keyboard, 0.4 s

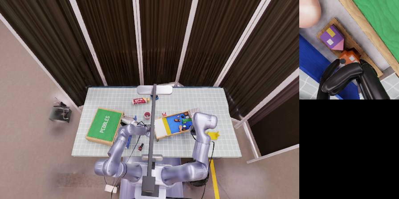R 338 1160 506, -13 97 -18, -5 18 98, 21, tips -27 95 104, -49 113 133, -43 80 79, -55 82 65, -70 76 55. L -206 1298 505, 0 100 0, -59 0 81, 41, tips 27 90 117, 51 120 139, 44 69 83, 55 73 67, 70 70 57. Camera 1348, -1 86 51, 100 1 0

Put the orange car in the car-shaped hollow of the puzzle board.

R> x21 L> a4 f1 w3 x41
